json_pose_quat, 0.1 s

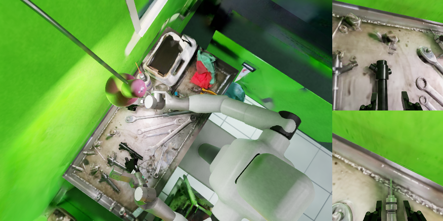R 637 43 43, 58 33 -74, 50 -87 0, 34. L 447 279 98, 68 -24 -69, -1 -94 33, 39. Camera 358 28 1212, 6 -7 -100, -82 -57 -1
{"right": {"position": [0.637, 0.043, 0.043], "rotation": [0.091, -0.902, -0.242, -0.347], "gripper": 0.034}, "left": {"position": [0.447, 0.279, 0.098], "rotation": [0.155, 0.917, 0.058, 0.364], "gripper": 0.039}}

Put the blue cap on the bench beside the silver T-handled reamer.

{"right": {"position": [0.612, 0.028, 0.074], "rotation": [0.094, -0.900, -0.241, -0.351]}, "left": {"rotation": [0.156, 0.916, 0.058, 0.364], "gripper": 0.040}}
